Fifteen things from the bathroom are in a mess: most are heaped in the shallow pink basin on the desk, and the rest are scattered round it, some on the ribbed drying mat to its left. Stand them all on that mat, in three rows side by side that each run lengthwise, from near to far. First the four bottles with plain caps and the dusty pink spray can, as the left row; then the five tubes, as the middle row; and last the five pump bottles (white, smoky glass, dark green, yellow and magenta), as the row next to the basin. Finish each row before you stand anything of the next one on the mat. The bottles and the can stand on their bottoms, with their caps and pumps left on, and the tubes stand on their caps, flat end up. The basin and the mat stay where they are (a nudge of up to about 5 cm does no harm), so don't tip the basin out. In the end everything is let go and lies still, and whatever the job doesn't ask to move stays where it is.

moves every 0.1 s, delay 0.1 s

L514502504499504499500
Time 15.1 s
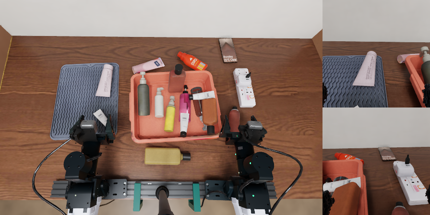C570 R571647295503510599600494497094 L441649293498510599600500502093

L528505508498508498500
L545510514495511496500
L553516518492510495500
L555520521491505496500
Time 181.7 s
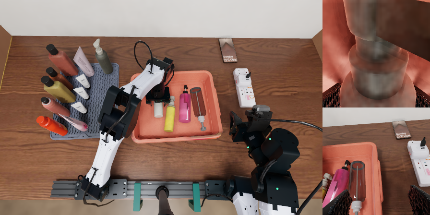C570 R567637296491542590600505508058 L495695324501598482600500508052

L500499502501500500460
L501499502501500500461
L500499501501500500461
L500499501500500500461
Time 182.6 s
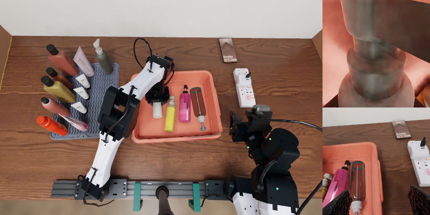C570 R567637296491542590600505508058 L494689322499598478600503508041

L476430527528501492490
L456434528535501494490
L439441527538500498490
L428453525539498504490
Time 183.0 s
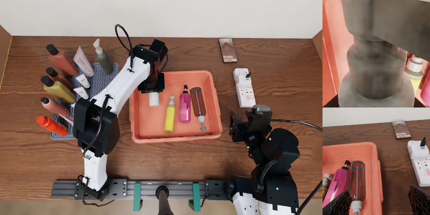C570 R567637296491542590600505508058 L489665330510599512599489507041

L425461523539497508490
L426475521538495511490
L429487518537494513490
L437504513532492514490
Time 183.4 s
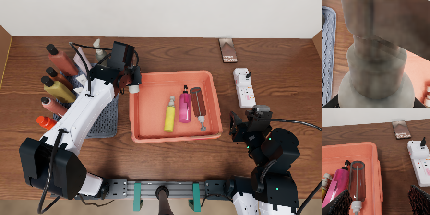C570 R567637296491542590600505508058 L467650339507579561599486506041

L444516510528491515490
L450525510523490514490
L452528510521489513490
L452530515519488512490
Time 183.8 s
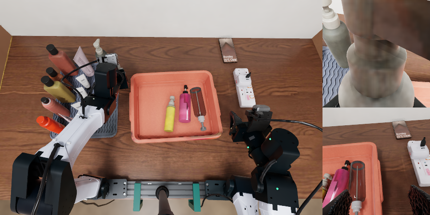C570 R567637296491542590600505508058 L452651344494548587599492511041

L453539520515486511490
L453554526510485510490
L453558530508485509490
L462556524504488507490
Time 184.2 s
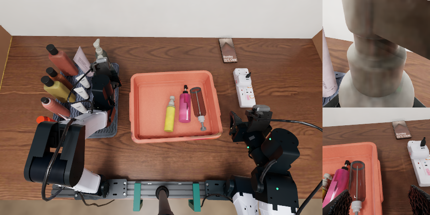C570 R567637296491542590600505508058 L439658352479521595597494523041

L471550518501491506490
L483532514502495504490
L489525511502497503490
L491520508501497503490
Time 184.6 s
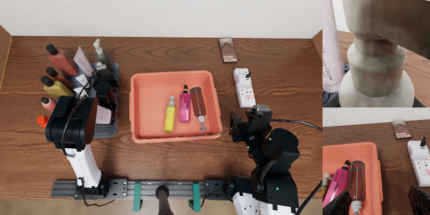C570 R567637296491542590600505508058 L432674356472518594596497529041

L491518507500497502490
L492511507500497502490
L492505507501498502490
L492503506501498502490
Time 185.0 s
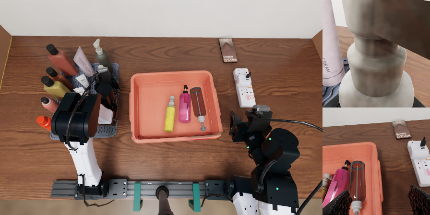C570 R567637296491542590600505508058 L432678356471519594595498530041

L492503506501498502490
L493504506
L493504506
L493504504
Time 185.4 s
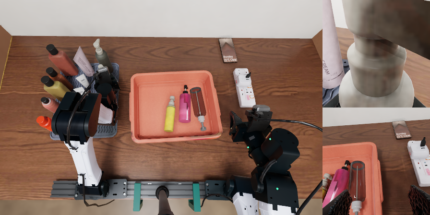C570 R567637296491542590600505508058 L432678357471518594595498530041

L495502502
L497500501
hold
hold
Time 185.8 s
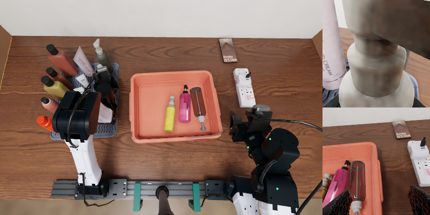C570 R567637296491542590600505508058 L430679357469518593595500531041

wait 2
L500500500500500500534
L500500500500500500534
L500500500500500500527
L500504498
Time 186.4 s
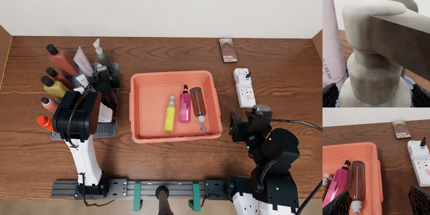C570 R567637296491542590600505508058 L430678358469516594595499532072

L500504498
L500504498
L500504498
L504502487
L508500475
L513497461
L517487456
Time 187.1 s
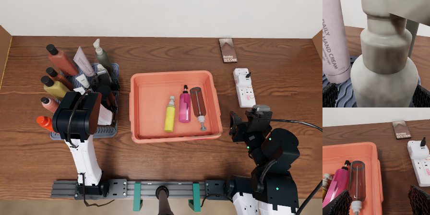C570 R567637296491542590600505508058 L430681353468519593595501532073

L518471456499503498500
L516465455495506497500
L519461463493509495500
L528463472491512493500
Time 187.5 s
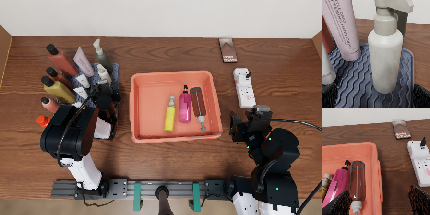C570 R567637296491542590600505508058 L433675338470527591595504530073

L540472479487516492481
L548476482486518492481
L556475488484519491491
L562471493483519490500
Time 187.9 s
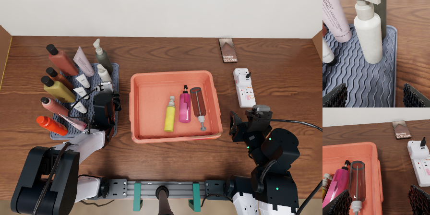C570 R567637296491542590600505508058 L443672328482551584598507517055

L569469494480520488500
L573471493477520487500
L579478491472519486500
L583488490467517485500
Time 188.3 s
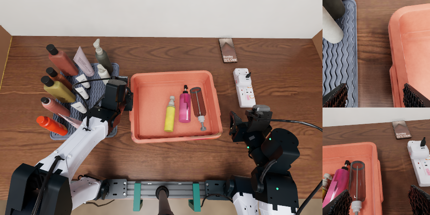C570 R567637296491542590600505508058 L461667324500577564600504495055

L584500488462513485500
L583504486460510485500
L581506486460505486500
L578508486460502487500
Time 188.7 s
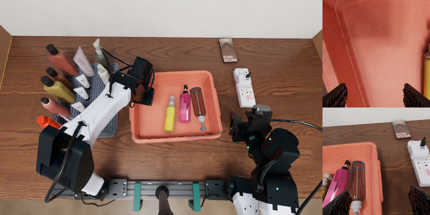C570 R567637296491542590600505508058 L484668320513597520598490482055

L566506488467499489500
L555504489474497491500
L536499491485497492500
L524496494493497493500
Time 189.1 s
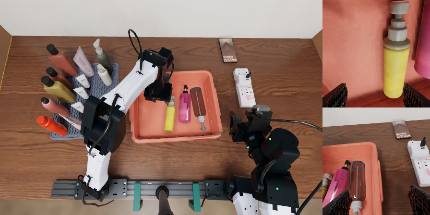C570 R567637296491542590600505508058 L501672318519597486597479487055

L514494494496498495500
L511495494497498497500
L510497494497499497500
L509498494497499498500
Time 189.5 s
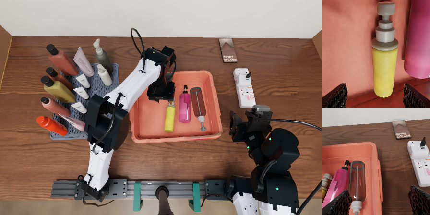C570 R567637296491542590600505508058 L504672318522596484596476488055

L508498495497499498500
L505499497
L503500498
hold
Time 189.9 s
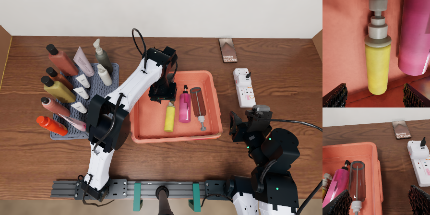C570 R567637296491542590600505508058 L506671317524595482596474490055

hold
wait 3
L502512498
L504523496
L505535491
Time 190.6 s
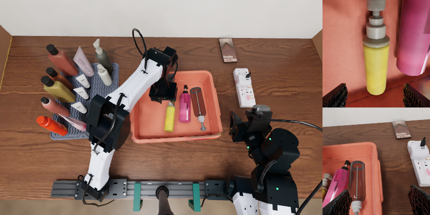C570 R567637296491542590600505508058 L507672317525595482596473490055

L503540486497500503500
L503540486497500503500
L503540486497499503500
L501535488497499502500
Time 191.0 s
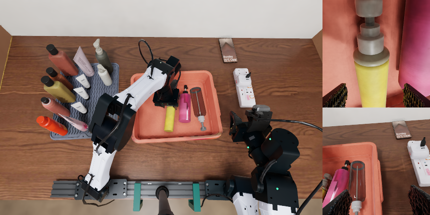C570 R567637296491542590600505508058 L510683316525595483596473489055

L499530489497499502500
L497522491498499502500
L497517491
L497513492
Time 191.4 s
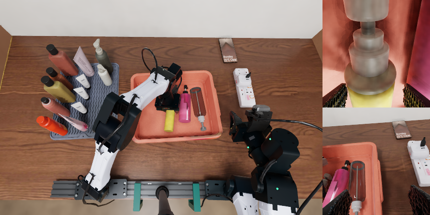C570 R567637296491542590600505508058 L512690314525595482596473490055

L496510493
L495509494
L495509494
L495509494
L495509494
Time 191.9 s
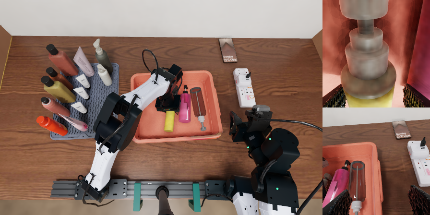C570 R567637296491542590600505508058 L512691313525595482596473490055

L496506496
L498503498
L498502500
L499501500
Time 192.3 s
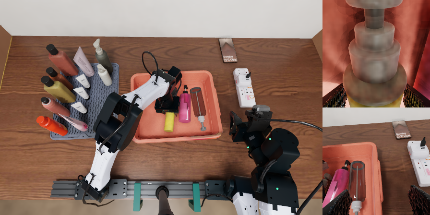C570 R567637296491542590600505508058 L511693312524595481596474490055

hold
hold
L499500501500500500460
L499500500500500500460
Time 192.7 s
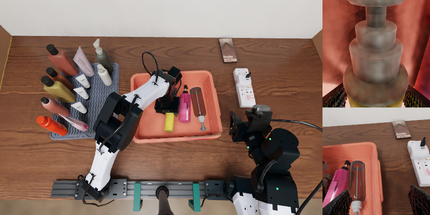C570 R567637296491542590600505508058 L511693312524595481596474490048

L499500500500500500460
L499500500500500500460
L499500500500500500460
L499486500
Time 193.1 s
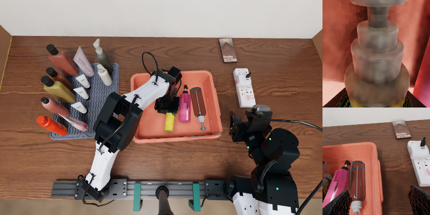C570 R567637296491542590600505508058 L511693312524595481596474490041

L499472500
L498453502503500500490
L500435510508500497490
L489423522521499494490
L475415528533499492490
